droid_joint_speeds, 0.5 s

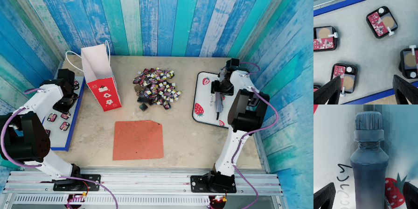R joints -12 130 104 -51 -1 -5, 480 -402 25, 21 -2 -98, -12 -99 0, 71. L joints 5 100 72 -51 -26 -66, 343 412 86, 12 44 -89, 96 -28 -1, 59. Camera -45 -38 839, 47 -1 -88, 1 -100 2

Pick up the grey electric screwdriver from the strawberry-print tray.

[0.00, 0.00, -0.01, 0.01, 0.00, 0.00, 0.23, 0.00, 0.00, 0.00, 0.00, 0.00, 0.00, 0.36]
